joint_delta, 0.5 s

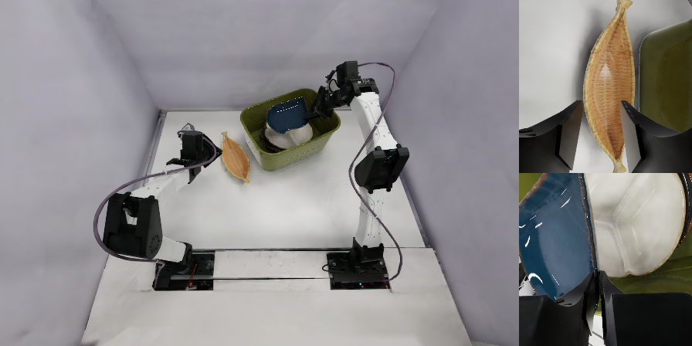R joints 7 130 140 -64 -27 27, 511 -152 218, 45 52 -73, -5 -80 -60, 5. L joints -9 85 50 -2 -3 -46, 405 219 119, 79 -8 -61, 35 -76 55, 41. Camera -107 43 854, 49 0 -87, -1 -100 0

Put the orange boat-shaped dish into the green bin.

R506527576487489521495 L489551470552509495501
